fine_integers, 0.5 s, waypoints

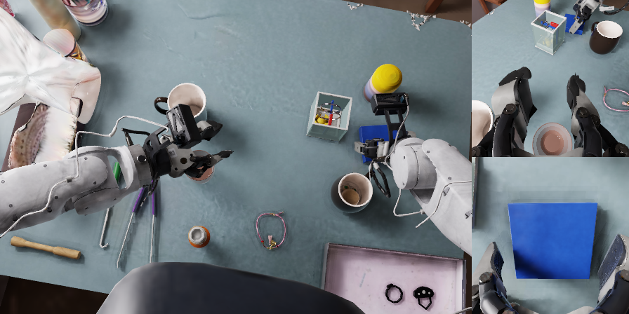R 517 -283 15, 42 10 -90, 24 -97 0, 111. L 414 61 187, 50 -81 -31, -85 -53 1, 38. Camera 189 -6 1039, 23 4 -97, 17 -99 0
51711,-28294,1536,-29927,-3602,-6787,11092,41425,6103,18737,18962,-10440,13658,3768

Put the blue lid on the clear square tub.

51747,-28193,1337,-29955,-3586,-6662,7142,41435,6103,18751,18960,-10433,13680,3780
